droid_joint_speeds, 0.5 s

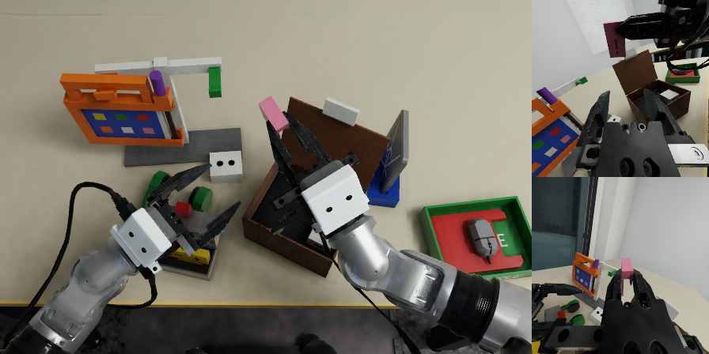R joints -51 -57 62 -22 47 -11 -36, 356 -29 262, 81 51 28, 45 -86 26, 16. L joints -21 51 -33 -10 -38 -12 -17, 324 46 172, 61 -78 10, -74 -61 -27, 55. Camera 78 -9 677, 46 -1 -89, -1 -100 0

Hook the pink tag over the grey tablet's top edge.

[-0.18, 0.02, -0.33, 0.26, 0.68, 0.44, -0.69, 1.00, -1.16, 0.24, -0.34, -0.03, -0.52, 1.81, -0.34, 0.31]
